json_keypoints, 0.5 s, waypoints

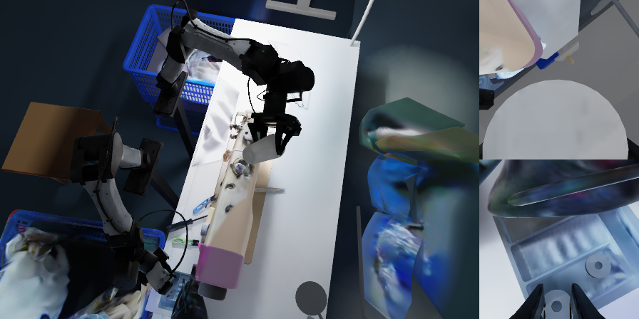R 213 -497 26, 62 -27 -74, -43 -90 -3, 19. L 425 -126 328, 8 -94 -34, 80 -14 59, 63. Camera 422 -440 1064, -8 34 -94, 97 23 0
{"right": {"points": [138.9, -464.6, 114.4, 221.7, -478.8, 26.4, 204.8, -514.4, 25.2]}, "left": {"points": [415.6, -13.6, 368.9, 458.7, -132.1, 352.8, 392.1, -120.3, 304.0]}}

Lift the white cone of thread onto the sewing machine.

{"right": {"points": [145.6, -469.0, 95.2, 228.2, -490.0, 9.3, 214.2, -519.1, 9.0]}, "left": {"points": [415.5, -13.6, 368.8, 449.3, -130.4, 345.9, 401.1, -121.9, 310.6]}}
